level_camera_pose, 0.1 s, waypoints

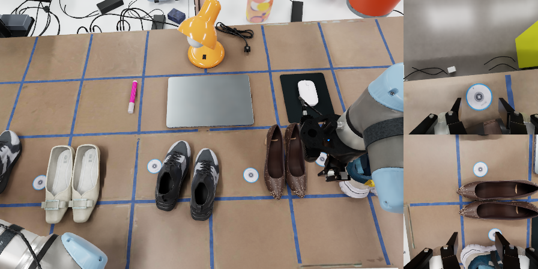R 267 614 201, 0 100 0, 1 0 100, 57. L -1172 777 302, -21 98 1, 6 1 100, 57. Camera 815, -4 91 42, 100 4 0
R567653300500600500501500600057 L207694325479598501506501600057

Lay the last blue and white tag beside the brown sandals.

R567653300500600499501501600057 L212680322479598501506501600057
